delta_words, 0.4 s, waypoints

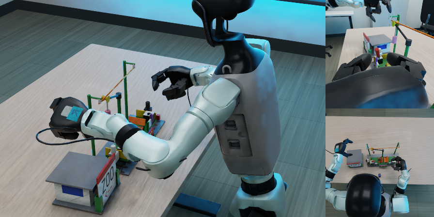R -10 680 1305, -63 16 -76, -77 -1 63, 27, tips -11 64 126, -11 99 124, -47 42 56. L -227 650 1061, -9 74 67, -79 -46 40, 78, tips 17 34 126, 18 124 132, 46 40 54. Camera 861, 0 50 87, 100 0 0

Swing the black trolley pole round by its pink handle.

R right 0 tipaway 0 open 6t500501500i500499500m500500500 L right 30 down 30 away 54 tipaway 16 ccw 7 tipright 14 open 4t500500500i500499500m500500500
